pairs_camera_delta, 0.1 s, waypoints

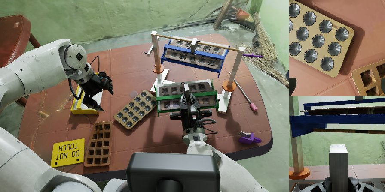R 163 -1 780, -3 -82 57, 99 -10 -9, 14. L -156 19 826, 35 59 73, -36 80 -48, 82. Camera 851, -14 -55 -82

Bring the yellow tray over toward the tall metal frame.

R: position x=+0 y=+0 z=+1 rotation rx=-0.1 ry=+0.2 rz=+0.0 grip=-14 | L: position x=+0 y=-1 z=+0 rotation rx=+0.1 ry=+0.0 rz=+0.1 grip=+1
